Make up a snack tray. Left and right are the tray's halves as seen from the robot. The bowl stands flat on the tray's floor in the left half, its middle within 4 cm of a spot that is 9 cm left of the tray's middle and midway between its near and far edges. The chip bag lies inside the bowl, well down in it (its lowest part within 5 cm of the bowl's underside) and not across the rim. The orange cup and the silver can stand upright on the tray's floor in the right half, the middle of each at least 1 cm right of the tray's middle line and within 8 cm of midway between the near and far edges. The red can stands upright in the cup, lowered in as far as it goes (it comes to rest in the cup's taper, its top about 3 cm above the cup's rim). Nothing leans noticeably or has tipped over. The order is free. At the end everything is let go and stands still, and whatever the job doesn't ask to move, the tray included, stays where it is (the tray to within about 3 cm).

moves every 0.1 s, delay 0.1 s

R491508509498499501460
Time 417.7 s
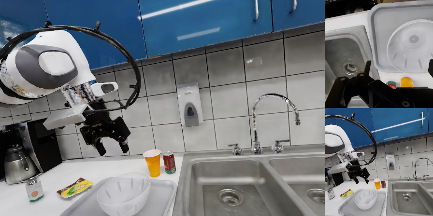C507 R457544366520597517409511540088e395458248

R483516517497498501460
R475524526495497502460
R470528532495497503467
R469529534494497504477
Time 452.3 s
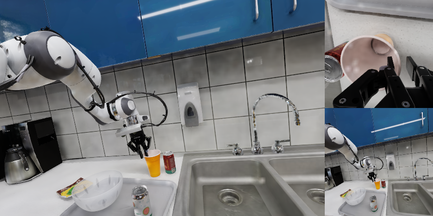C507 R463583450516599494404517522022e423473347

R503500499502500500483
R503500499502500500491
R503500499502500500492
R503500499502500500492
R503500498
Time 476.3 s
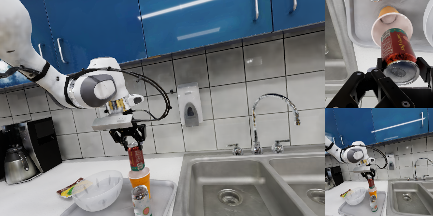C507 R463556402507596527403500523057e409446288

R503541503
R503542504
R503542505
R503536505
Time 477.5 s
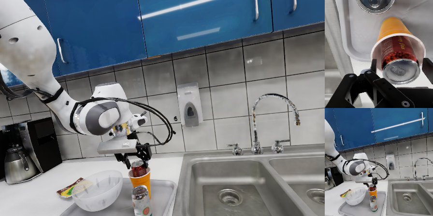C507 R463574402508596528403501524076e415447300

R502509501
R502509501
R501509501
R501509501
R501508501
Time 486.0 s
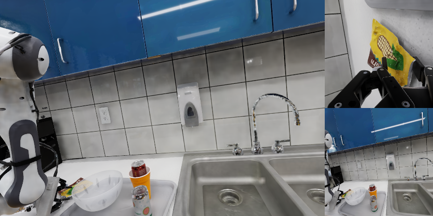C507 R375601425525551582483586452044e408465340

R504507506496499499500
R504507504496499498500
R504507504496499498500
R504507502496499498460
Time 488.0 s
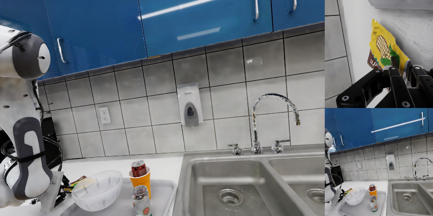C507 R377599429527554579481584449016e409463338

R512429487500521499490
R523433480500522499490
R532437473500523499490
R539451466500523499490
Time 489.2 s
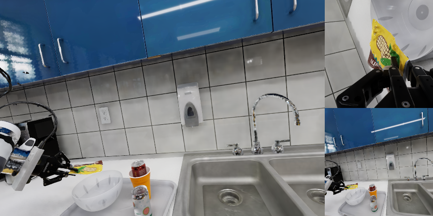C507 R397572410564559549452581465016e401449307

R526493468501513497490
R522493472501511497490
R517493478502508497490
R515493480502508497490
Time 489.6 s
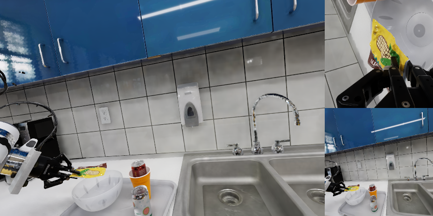C507 R402572404569559542450581469016e400448305

R513494480502507498490
R513494480502508498490
R513494480502508498490
R513494480502508497490
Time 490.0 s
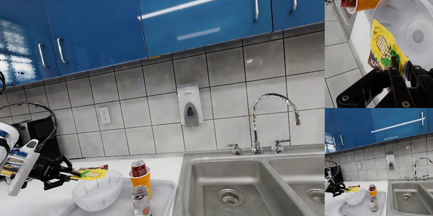C507 R404573401570559539448581471016e400448304

R512494480502507497490
R511494482501506497490
R509493484501505497490
R508492486502504497490
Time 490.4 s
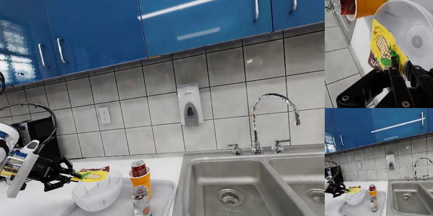C507 R405573399572559536447580473016e400448304

R507492488502503497490
R507492488502503497490
R507492488502503497490
R506491488502503497490
R506491488502503497490
R505492490502503498490
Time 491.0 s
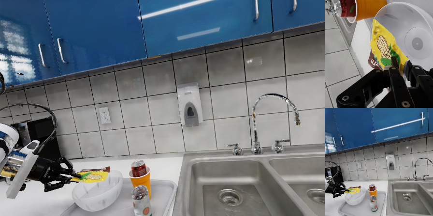C507 R406573398572559536447581473016e400448303

R504493491502502498490
R504494492501502498490
R503495492501502498490
R503495492
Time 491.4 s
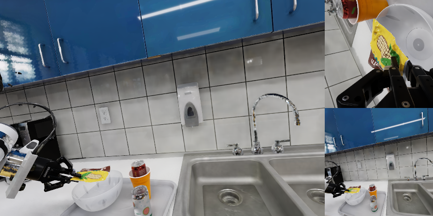C507 R406573398573559536448581474016e399448302

R503495492
R503495492
R503495492
R503495492
R502495493
R501496495
R501497498
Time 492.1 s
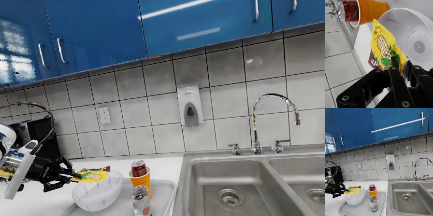C507 R407572396574558535448582475016e399448301

hold
hold
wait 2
R502510504497500507490
R505519508493500514490
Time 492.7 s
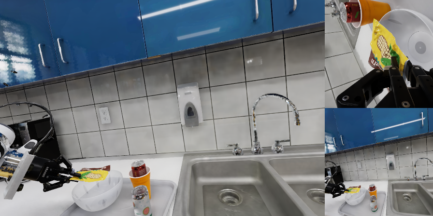C507 R407571396574557535448582475015e399448301

R507525511491500517490
R510525513490499517490
R508525512492499514490
R505526510493498511490
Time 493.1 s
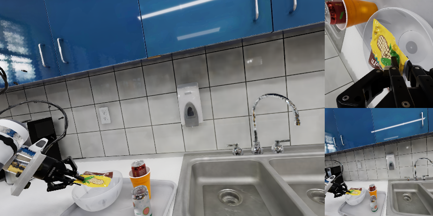C507 R409577398566569531437573472015e401448302

R502528507494498510490
R501529507494498509490
R501524507495497507514
R501517508495497504513
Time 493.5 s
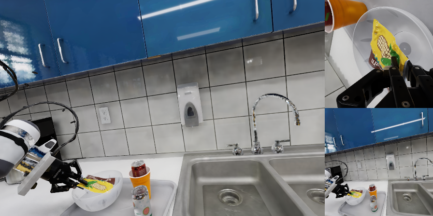C507 R410582399560575528431566471015e403448304

R500512509497497503513
R499509510497496502506
R500507510498497502500
R500507510498497502500
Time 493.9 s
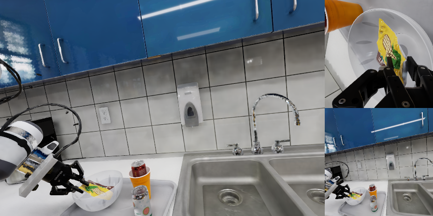C507 R410584398559576526430565470029e403448306

R500507510498497502500
R500507510498497502500
R500507510498497502500
R500507509498497502500
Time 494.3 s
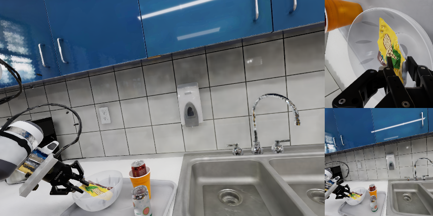C507 R410584399558577527430564469029e403448306

R501506507498498501500
R495496501
R489485497
R484476493
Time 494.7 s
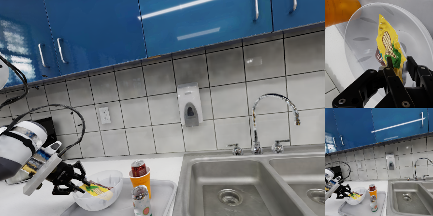C507 R410585401557578526429563467029e404448307

R480468489
R478456486
R478446484
R483437482502500497540
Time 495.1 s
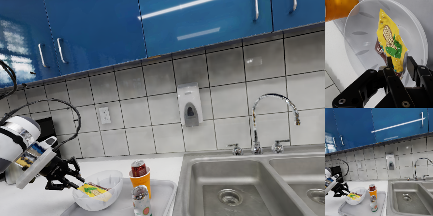C507 R404579400555580526428560466029e402448302

R487432482502500497540
R493439483501500497540
R498449484501501497540
R502467486500501498537
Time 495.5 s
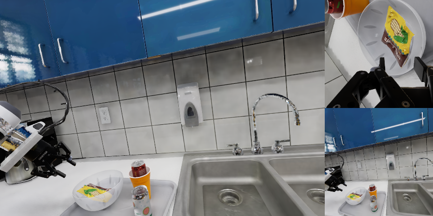C507 R399560399556578528429562466059e398447287

R503482488500501498529
R502492489499502499520
R502497488499502499511
R501498488
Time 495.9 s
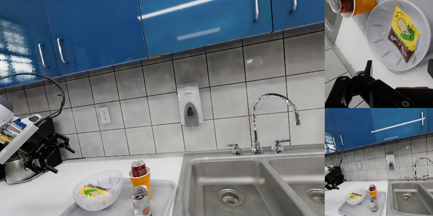C507 R399556398556578529430563466087e397447281

R501498489
R501498489
R501498489
R501498489
R501498489
R501498490
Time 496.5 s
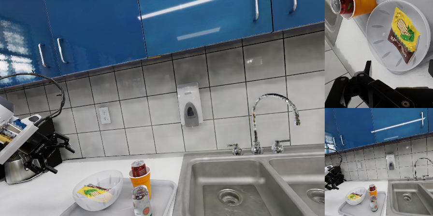C507 R399556398557578528430563467088e397447281

R501498492
R502498495
R502499496
R502499497
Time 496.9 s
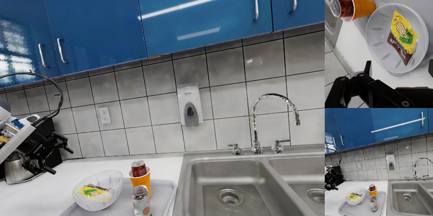C507 R399556396557577527430563467088e397447280

R501499497
R501499498
R501499498
R501500498
R501500498
R501500498
R501500498
R501500498
R501499498
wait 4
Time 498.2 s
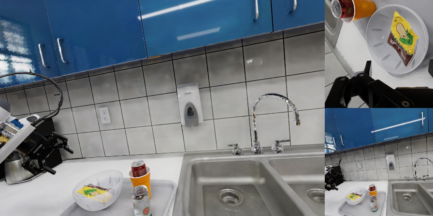C507 R399556396557577527430563467088e397447279

hold
hold
hold
hold
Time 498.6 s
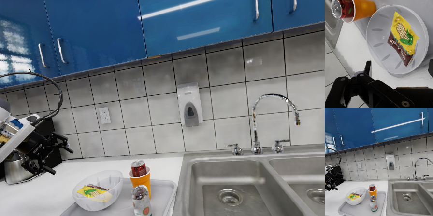C507 R399556396557577527430563467088e397447279

hold
hold
hold
hold
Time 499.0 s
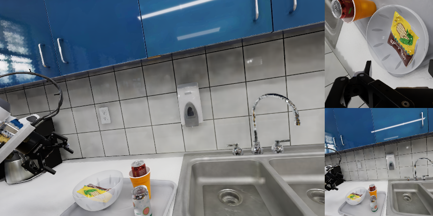C507 R399556396557577527430563467088e397447279

hold
hold
hold
hold
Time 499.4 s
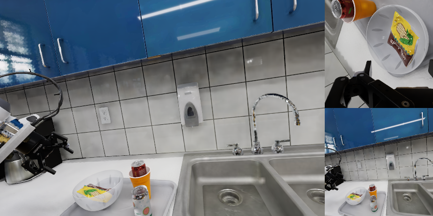C507 R399556396557577527430563467088e397447279

done
